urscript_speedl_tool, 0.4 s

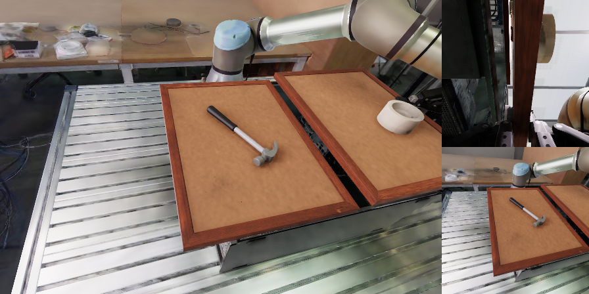R 495 293 479, -97 1 25, -1 -100 0, 17. Camera 508, 9 73 68, 99 -12 0

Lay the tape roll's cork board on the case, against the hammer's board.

speedl(in_tool([0.001, 0.001, 0.000, 0.00, 0.00, 0.00]), a=5)
rq_move(255)
